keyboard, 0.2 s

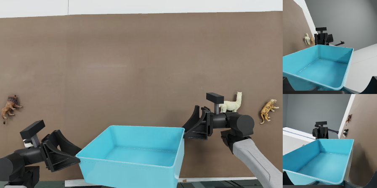R 150 684 -50, -100 -3 -5, -4 96 29, 53. L -215 626 -121, 97 -4 23, 5 -94 -35, 50. Camera 865, -1 99 14, 100 1 0

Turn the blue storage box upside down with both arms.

R> d1 r2 s5 k8 e2 l1 x5 L> r2 w1 k8 q1 l1 x3
